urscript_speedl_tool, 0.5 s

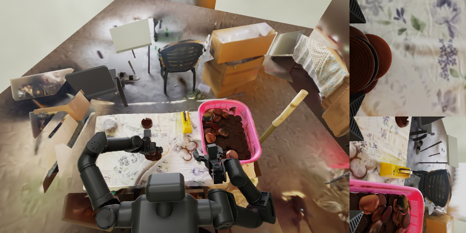R 173 1067 513, -14 57 81, 98 -2 19, 108. L -175 1319 586, -1 99 14, 100 0 4, 108. Camera 1348, -1 82 57, 100 1 0

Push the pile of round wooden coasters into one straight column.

speedl(in_tool([0.000, 0.000, 0.000, 0.00, 0.00, 0.00]), a=5) # right
rq_move(0) # right
speedl(in_tool([-0.004, 0.011, 0.036, 0.00, 0.00, 0.00]), a=5) # left
rq_move(0) # left
